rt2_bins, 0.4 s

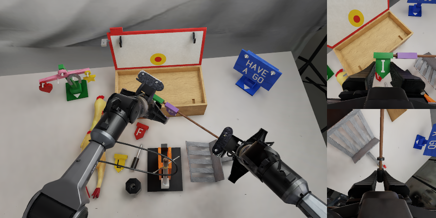R 274 -223 164, 29 -19 -94, 71 -61 34, 14. L 454 35 177, 43 -32 -85, -65 -76 -4, 35. Camera 94 30 899, 43 -4 -90, -9 -100 0

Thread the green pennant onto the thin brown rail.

0 128 128 128 128 128 128 255 116 114 127 128 129 128 254
